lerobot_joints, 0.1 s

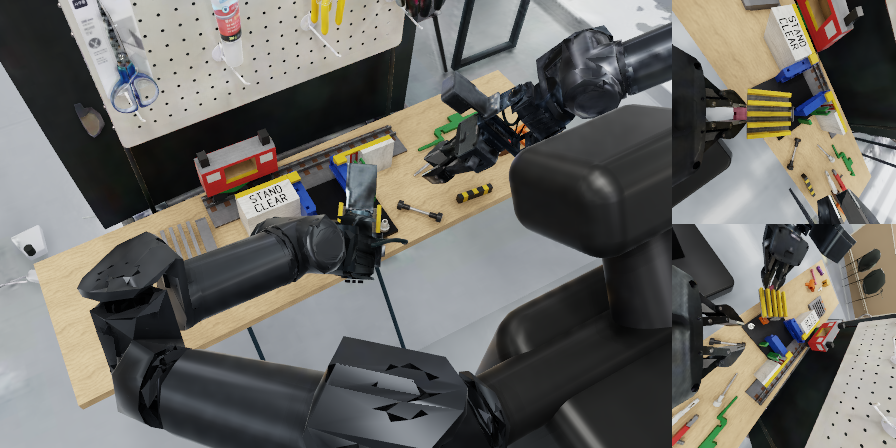R joints -104 -56 127 -117 -92 23 -7, 446 -124 270, 37 52 -77, 79 -61 -2, 33. L joints -71 43 -100 -115 111 28 51, 395 54 191, 42 -25 -87, -52 -86 0, 20. Camera -75 335 1080, 50 -26 -83, -45 -89 0
{"right_j1.pos": -104.3, "right_j2.pos": -55.7, "right_j3.pos": 126.6, "right_j4.pos": -117.1, "right_j5.pos": -91.6, "right_j6.pos": 23.3, "right_j7.pos": -7.1, "right_grip.pos": 31, "left_j1.pos": -71.3, "left_j2.pos": 43.4, "left_j3.pos": -100.4, "left_j4.pos": -115.2, "left_j5.pos": 111.0, "left_j6.pos": 28.1, "left_j7.pos": 50.8, "left_grip.pos": 19}

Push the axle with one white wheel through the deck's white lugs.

{"right_j1.pos": -104.6, "right_j2.pos": -53.8, "right_j3.pos": 127.9, "right_j4.pos": -112.9, "right_j5.pos": -85.9, "right_j6.pos": 24.4, "right_j7.pos": -0.4, "right_grip.pos": 32, "left_j1.pos": -71.9, "left_j2.pos": 38.1, "left_j3.pos": -100.2, "left_j4.pos": -111.5, "left_j5.pos": 111.2, "left_j6.pos": 29.1, "left_j7.pos": 50.2, "left_grip.pos": 0}
